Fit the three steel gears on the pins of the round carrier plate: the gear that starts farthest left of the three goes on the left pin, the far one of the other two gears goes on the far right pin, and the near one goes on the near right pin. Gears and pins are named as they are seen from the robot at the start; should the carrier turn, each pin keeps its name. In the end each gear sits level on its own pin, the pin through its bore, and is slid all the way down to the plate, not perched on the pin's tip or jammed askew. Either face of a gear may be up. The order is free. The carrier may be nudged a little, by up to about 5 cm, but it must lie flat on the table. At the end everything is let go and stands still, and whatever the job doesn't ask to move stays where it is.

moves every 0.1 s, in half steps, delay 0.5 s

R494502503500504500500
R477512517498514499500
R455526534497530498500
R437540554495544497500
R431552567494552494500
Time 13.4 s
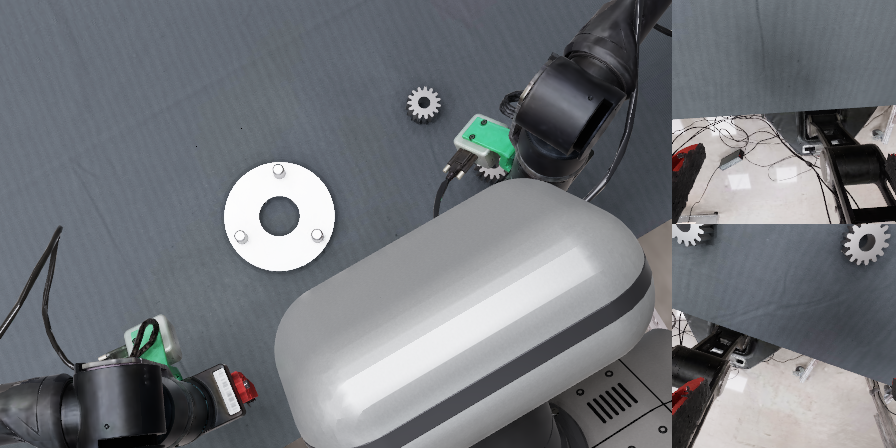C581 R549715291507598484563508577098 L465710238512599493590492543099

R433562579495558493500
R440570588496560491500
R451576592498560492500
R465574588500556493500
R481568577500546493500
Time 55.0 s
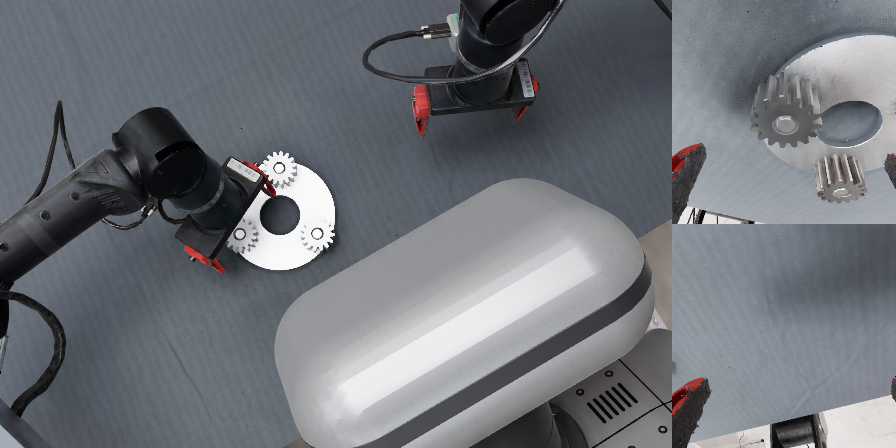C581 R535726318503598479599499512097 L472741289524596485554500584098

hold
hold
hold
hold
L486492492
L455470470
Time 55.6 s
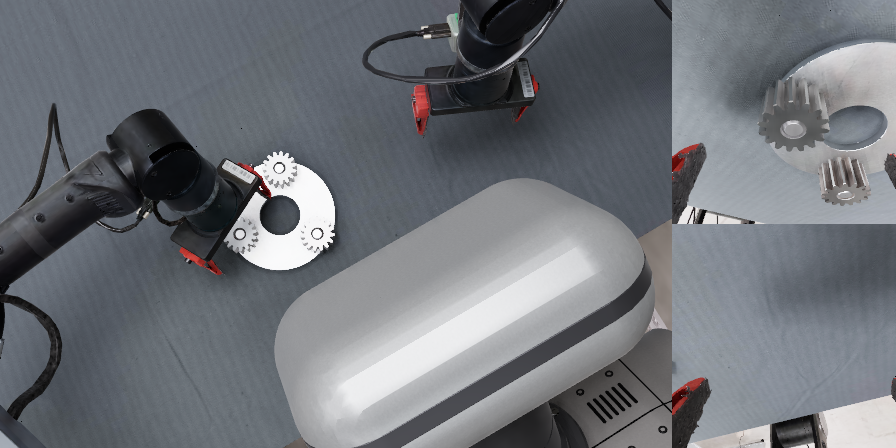C581 R535726318503598479599499512097 L470741289524596485553500585098

L419444444
L402430425
L409434422
L441454443
L472480472
L493496492
hold
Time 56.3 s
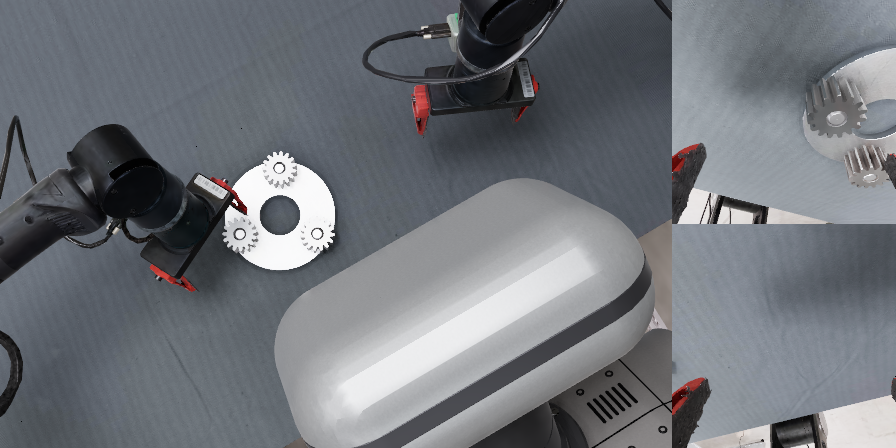C581 R535726318503598479599499512097 L461734282525596485554500584098

hold
hold
hold
hold
hold
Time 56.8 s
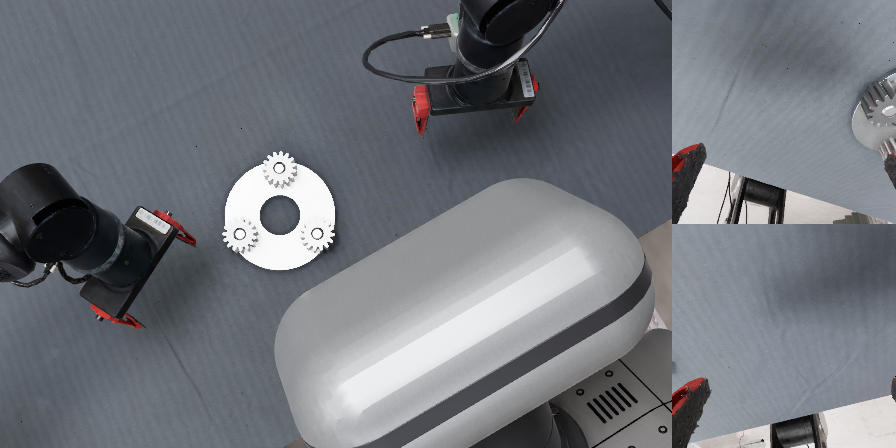C581 R535726318503598479599499512097 L451726273524596485552500585098

hold
hold
hold
hold
hold
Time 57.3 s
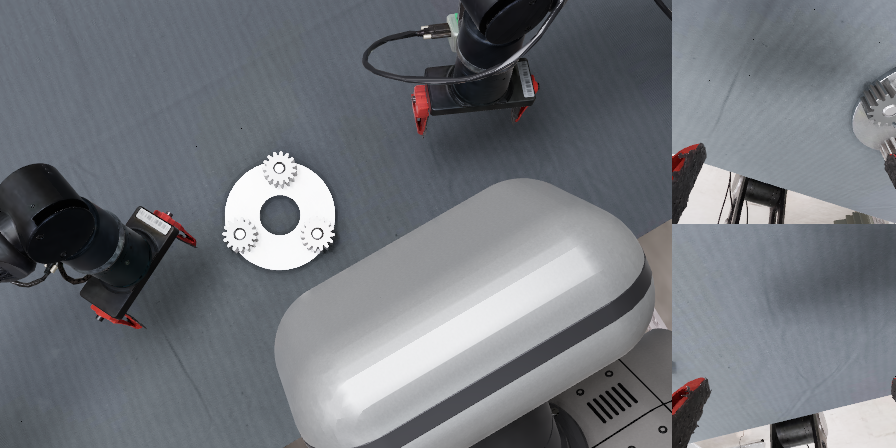C581 R535726318503598479599499512097 L451726273524596485553500585098

hold
hold
hold
hold
hold
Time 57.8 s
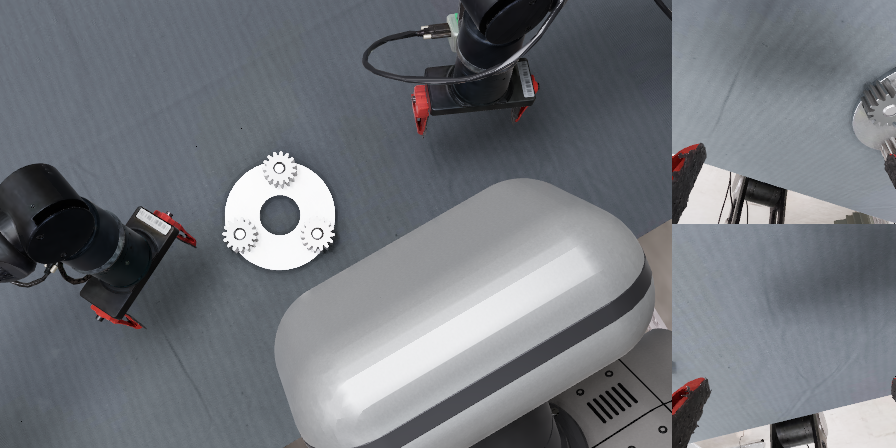C581 R535726318503598479599499512097 L451726273524596485553500585098

done
